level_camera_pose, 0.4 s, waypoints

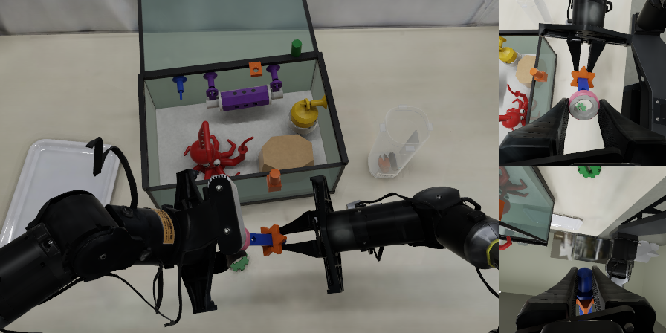R 38 661 173, -91 42 -2, 10 17 -98, 14. L -32 574 151, 55 81 20, 16 13 -98, 33. Camera 852, -1 92 40, 100 1 0
R509665293409542498510517402014 L492644288555581520516513402033

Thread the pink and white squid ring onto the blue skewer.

R509665293409542498510517402000 L493645288555581519516512402000
